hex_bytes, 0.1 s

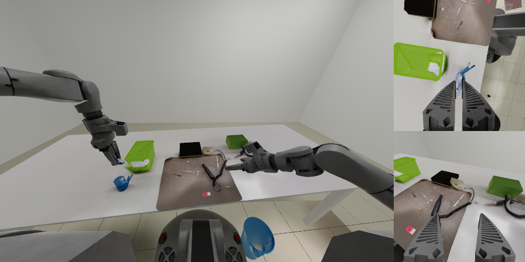R 225 496 467, -36 71 61, 86 0 51, 118. L -401 410 406, 1 100 0, 25 -1 -97, 19. Base. Camera 609, 0 50 87, 100 0 0

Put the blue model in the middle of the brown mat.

80080080080080080003B84F8207EE8017F581DE02800800800
